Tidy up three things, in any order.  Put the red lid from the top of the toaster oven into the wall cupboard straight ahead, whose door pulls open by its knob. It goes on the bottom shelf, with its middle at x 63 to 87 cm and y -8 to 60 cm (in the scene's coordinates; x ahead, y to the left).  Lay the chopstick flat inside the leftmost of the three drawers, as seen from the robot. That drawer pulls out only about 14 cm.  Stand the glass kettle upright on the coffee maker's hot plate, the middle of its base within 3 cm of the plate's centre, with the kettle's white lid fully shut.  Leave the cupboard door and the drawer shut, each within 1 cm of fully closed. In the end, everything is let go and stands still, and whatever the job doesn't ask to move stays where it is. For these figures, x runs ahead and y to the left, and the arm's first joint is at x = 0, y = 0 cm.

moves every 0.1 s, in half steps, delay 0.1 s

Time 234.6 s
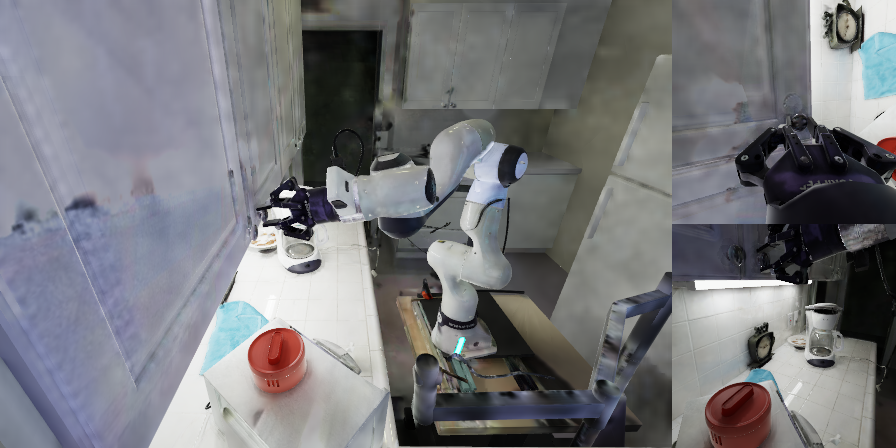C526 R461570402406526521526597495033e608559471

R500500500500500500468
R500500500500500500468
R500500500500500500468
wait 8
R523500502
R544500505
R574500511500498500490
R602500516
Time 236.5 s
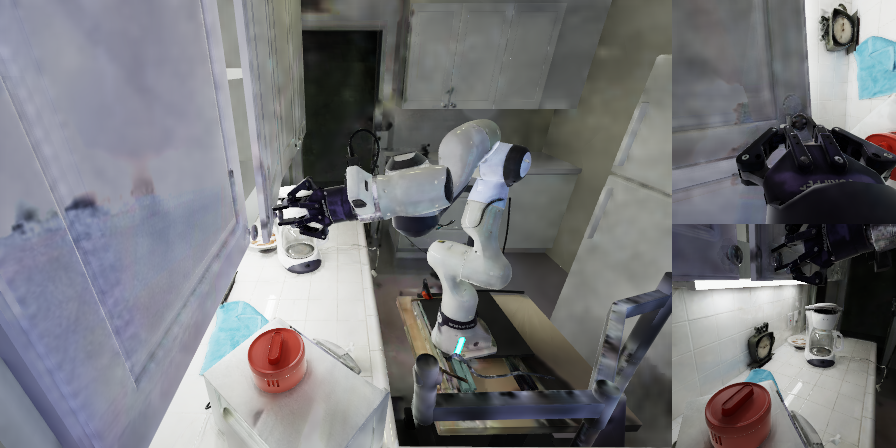C526 R470570403405526519525597495032e613560476

R615500538499498499490
R619500545
R611500546
R614500554
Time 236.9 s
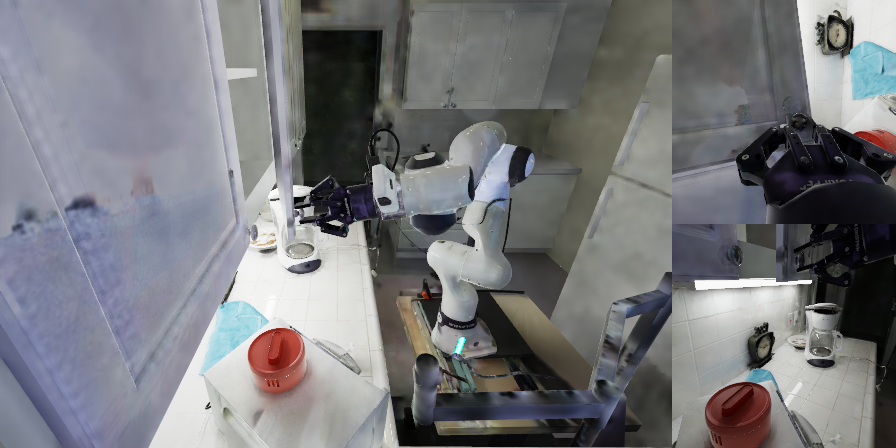C526 R482570405405525518525597495032e621563485

R617500559503498497490
R604500559
R607500567
R609500574
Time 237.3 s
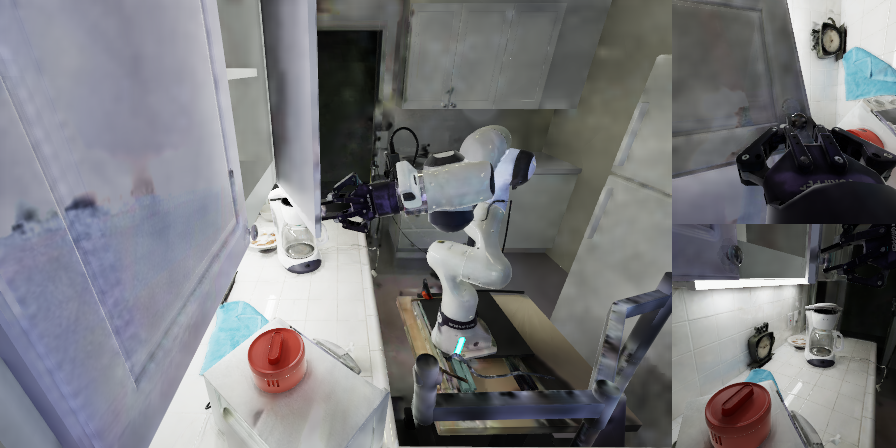C526 R494570410405525516525597495032e628569494

R597500571
R598500580503500497490
R598498586
R589498583e559588577
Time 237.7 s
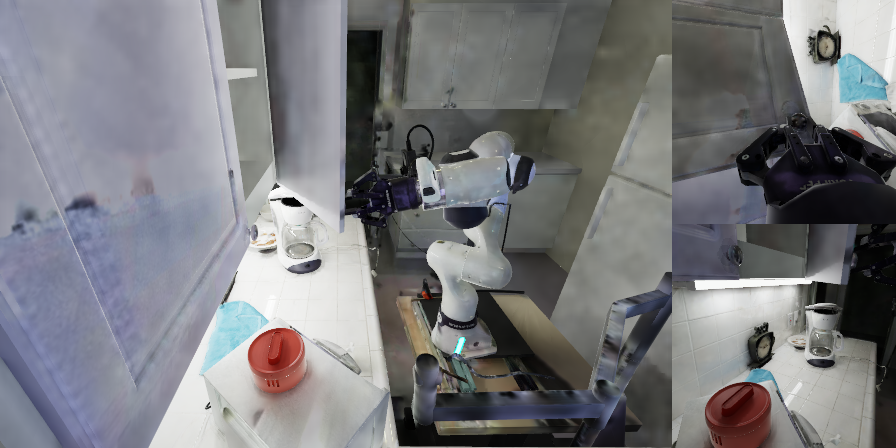C526 R504570416405526515526597495032e634576503

R590498592e561598578
R590498600503502500490
R580498596
R579498603
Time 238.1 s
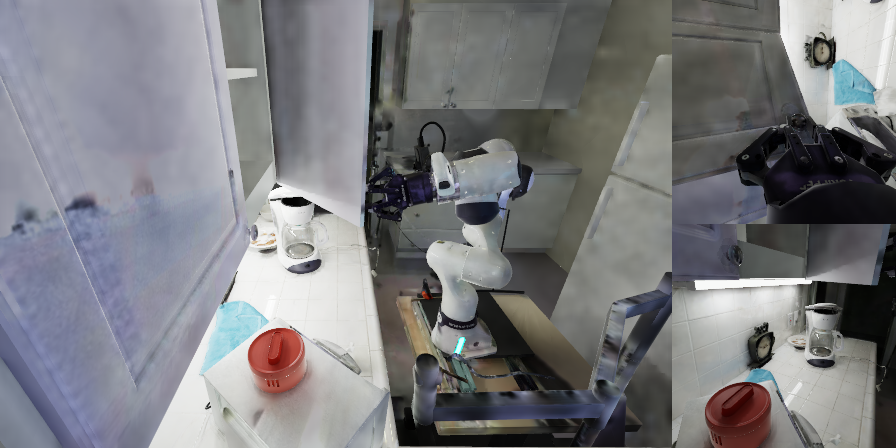C526 R514570423405527513526596496032e640585511

R579498612503502500490
R570498606
R568498615
R562498615
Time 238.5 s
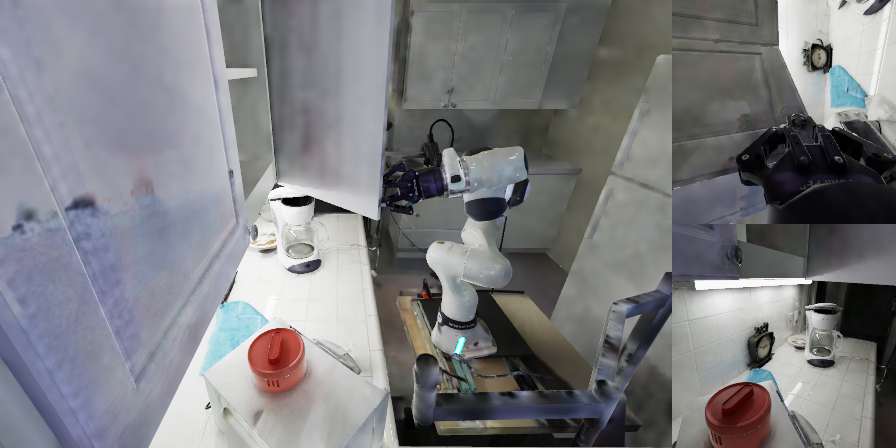C526 R521570431404527511527596496032e644595518

R558498614501506501490
R543498598501506501490
R537498592501506501490
R530498585501508501490
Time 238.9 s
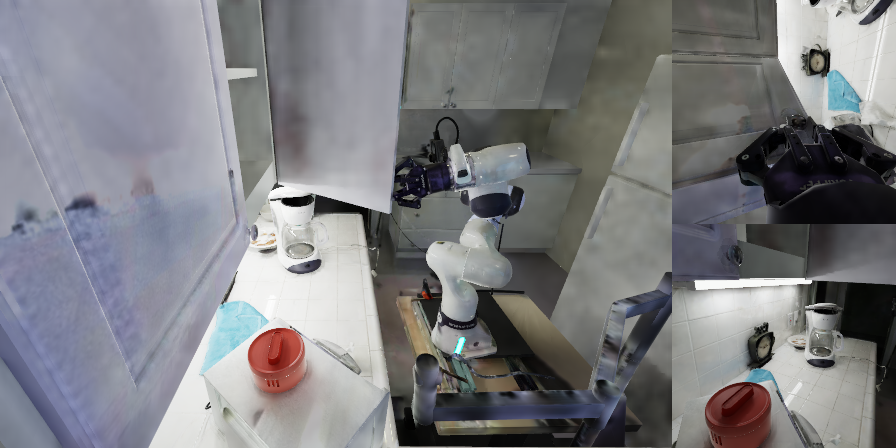C526 R528570440404527509526596497032e647608525

R527498583503508500490
R523498578503508500490
R520498576503508500490
R518498572503508500490
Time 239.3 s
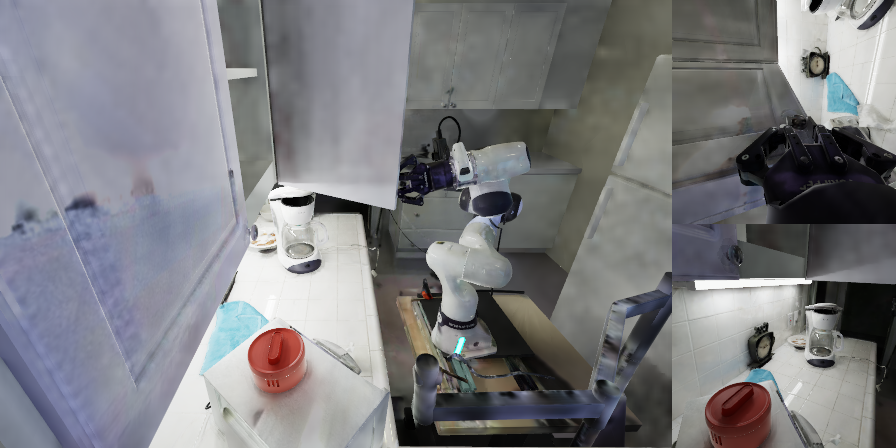C526 R532570445404526509526597497032e648615528

R515498569503508500490
R514498567501508499490
R514498567501508499490
R511498562501508499490
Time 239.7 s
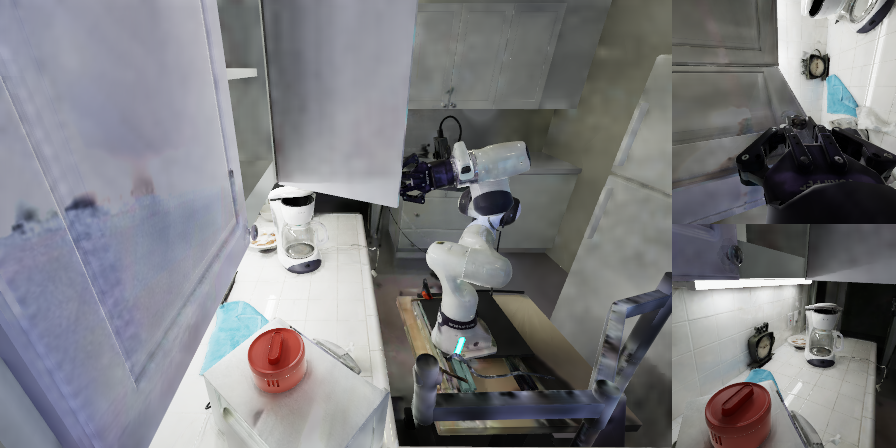C526 R533570449404526509525597497032e648620529

R508498556501508499490
R505498551501508499490
R503498547501508499490
R502498545501508499490
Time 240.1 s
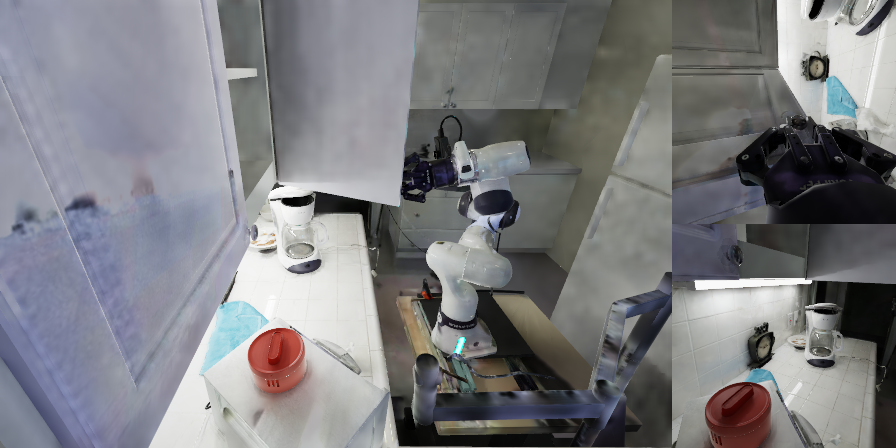C526 R534570450404525509525597497032e649622529

R503498544501508499490
R503498544501508499490
R503498544501508499490
R503498544501508499490
R503498544501508499540
R504498545501508499540
R534496537501508499540
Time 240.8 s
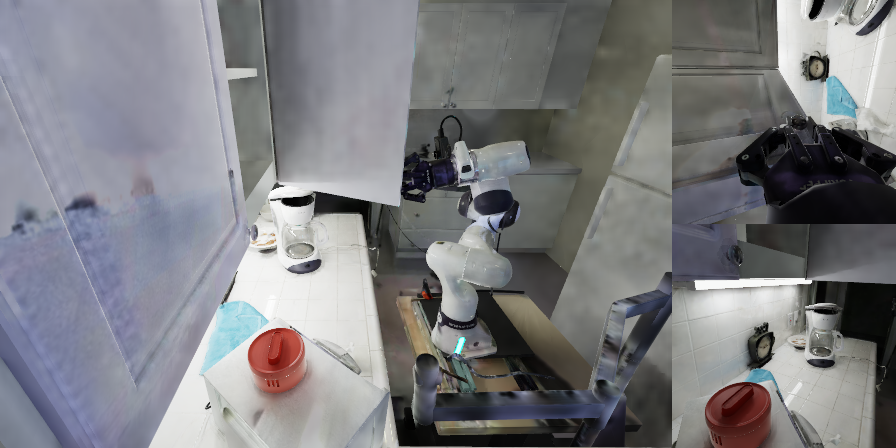C526 R534569451404525509525597497036e649622529

R562500519503506497540
R562508503504502496540
R574512479501502493531
R577516465497502492523e500492497
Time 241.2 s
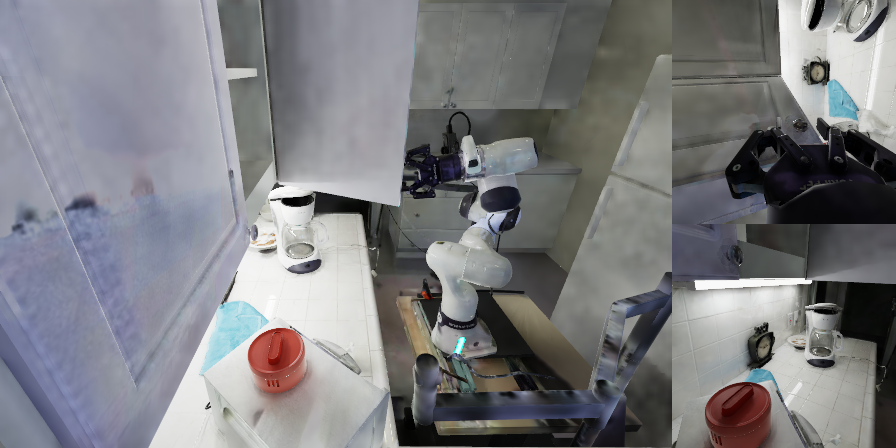C526 R540567454404524512523597495070e650625529

R568516462497502492514e494484500
R550518440485506489505
R532520418475506485500
R518522410472508483500
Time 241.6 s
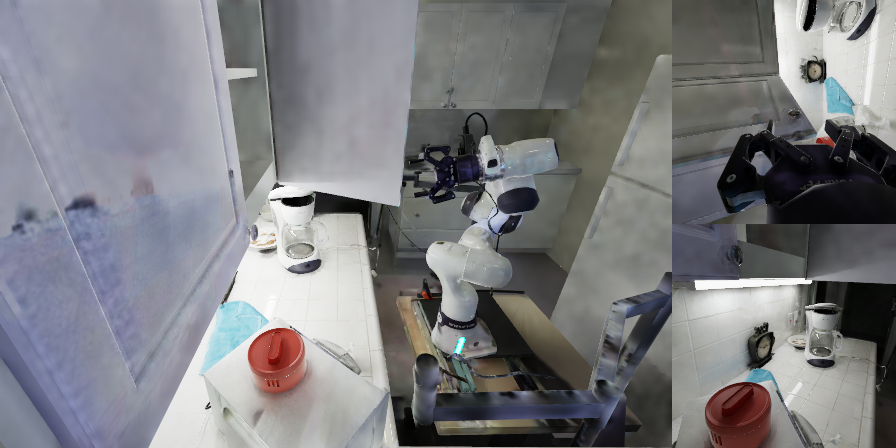C526 R549566449404524512523597490088e652624528

R506520402467512483500
R498518397463516482500e509378440
R494516418471514484500e507400449
R484514420467514486500
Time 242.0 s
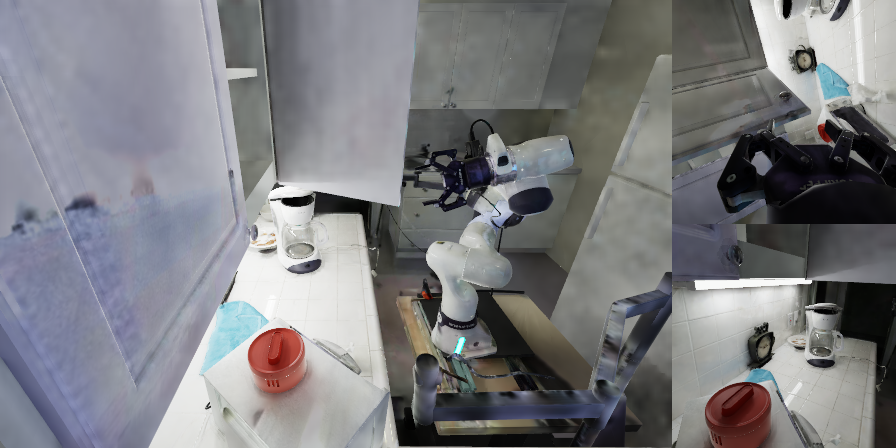C526 R551568438405530511526592472088e653613523

R476516420461514486500
R465518421454514487500
R458518422452516490500
R446520428450516489500
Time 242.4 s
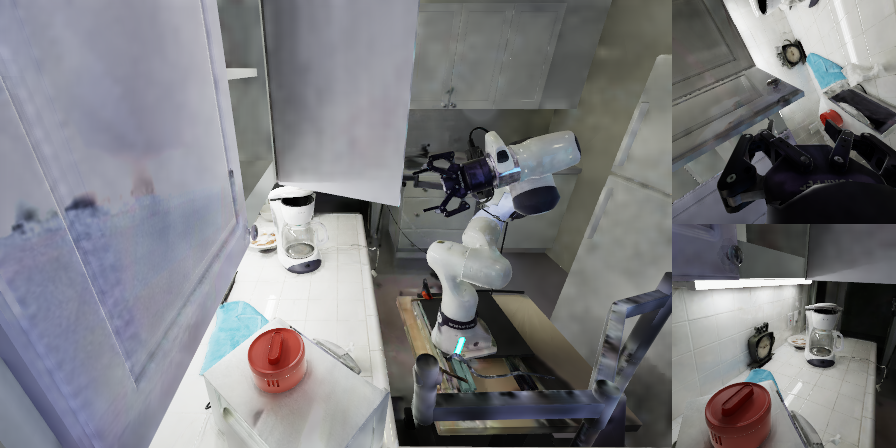C526 R548568429407535510527585456088e653604518

R440520436449516491500
R434522442447516489500
R434522444446516491500
R434522444446514491500
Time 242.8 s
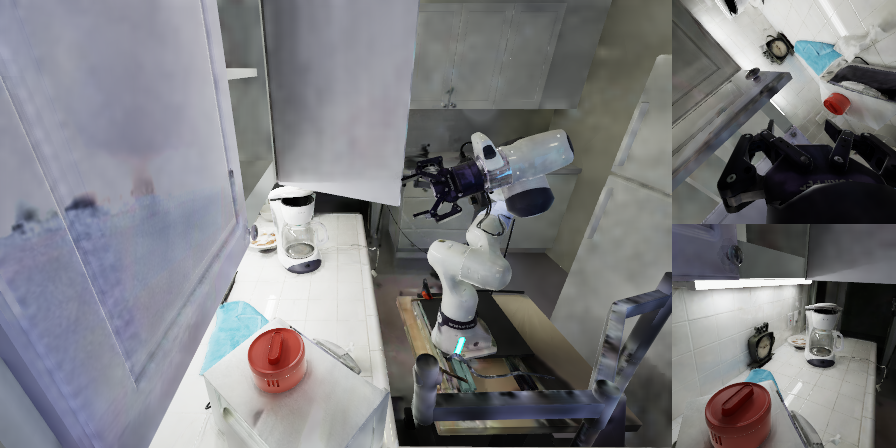C526 R540569421408538508524571433088e655596510

R433522446447514492500
R431524444447514492500
R429528442447516492500
R424532438449516491500
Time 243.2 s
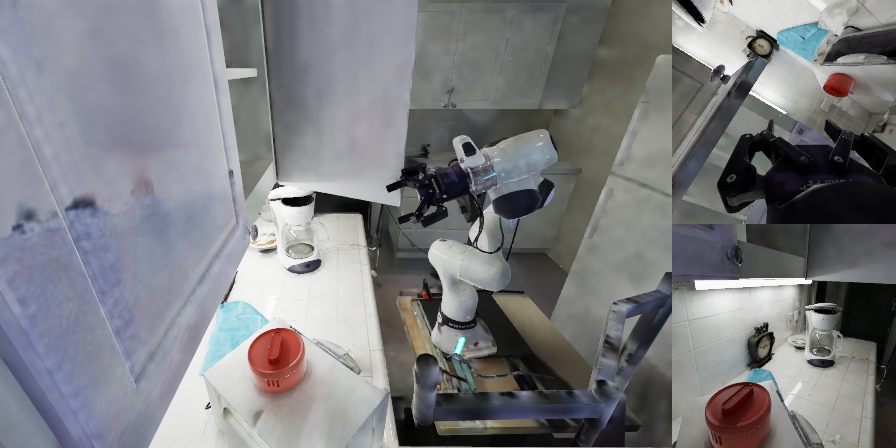C526 R529571414409541504518547414088e655588502

R420536434449514491500
R439530446463510490500
R440534444466510490500
R438538440467508491500
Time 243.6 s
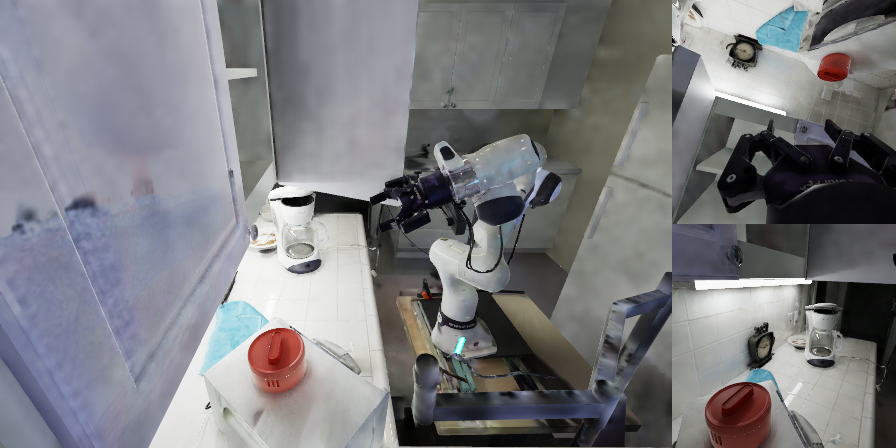C526 R519574407409542500512526404088e652581494

R435540437466508493500
R431548433470508491500
R430552432476508491500
R428554428478508491500
